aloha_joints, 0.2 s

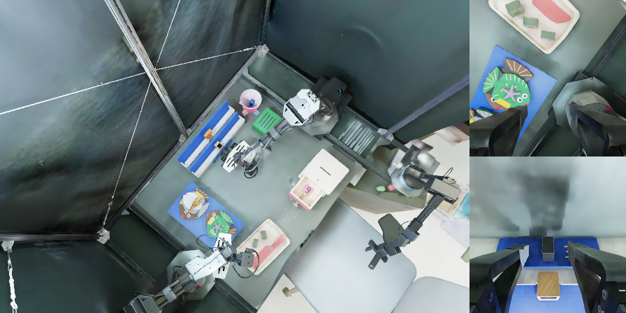R joints -15 25 10 -38 52 -80, 218 -53 36, 49 0 -87, 0 100 0, 45. L joints -17 -34 31 0 92 42, -44 296 232, -1 0 -100, -51 86 0, 52. Camera -40 195 1511, 14 -17 -97, -78 -62 -1
[-0.290, -0.587, 0.539, -0.004, 1.610, 0.734, 0.85, -0.261, 0.440, 0.181, -0.659, 0.909, -1.400, 0.74]

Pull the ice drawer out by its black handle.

[-0.290, -0.587, 0.539, -0.004, 1.610, 0.734, 0.86, -0.272, 0.472, 0.190, -0.671, 0.887, -1.385, 0.75]
